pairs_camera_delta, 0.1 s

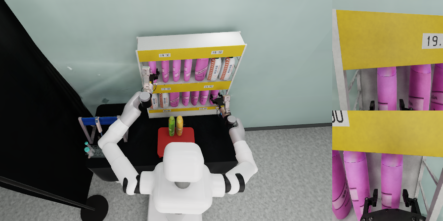R 383 -117 1423, -25 -78 57, 97 -22 12, 56. L -90 -255 1174, 9 -80 59, 100 5 -8, 56. Camera 1364, -3 -56 -83

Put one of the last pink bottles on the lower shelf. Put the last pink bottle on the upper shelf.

R: position x=+8 y=+29 z=-10 rotation rx=-1.3 ry=+0.5 rz=-0.2 grip=+1 | L: position x=-2 y=+28 z=-9 rotation rx=-1.0 ry=-0.6 rz=+0.5 grip=+1
